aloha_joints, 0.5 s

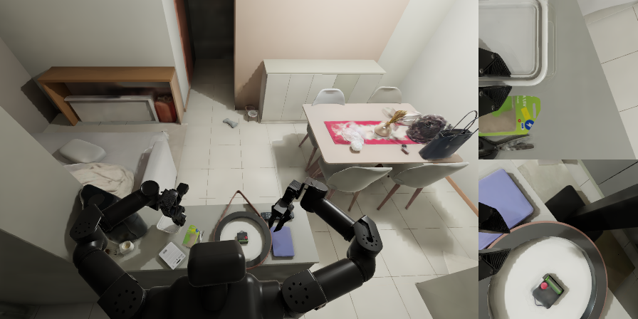R joints -91 -72 96 -103 -20 -22 90, 331 -261 141, -33 27 -91, 64 77 0, 19. L joints -90 54 -95 -97 157 64 70, 397 220 80, -1 0 -100, -34 -94 0, 11. Camera -75 -50 1149, 65 -4 -76, -4 -100 2
[-1.580, 0.935, -1.650, -1.689, 2.746, 1.123, 1.230, 0.11, -1.590, -1.259, 1.672, -1.805, -0.357, -0.377, 1.565, 0.19]

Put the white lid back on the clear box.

[-1.614, 0.896, -1.695, -1.634, 2.715, 1.134, 1.171, 0.00, -1.590, -1.259, 1.672, -1.805, -0.357, -0.377, 1.565, 0.18]
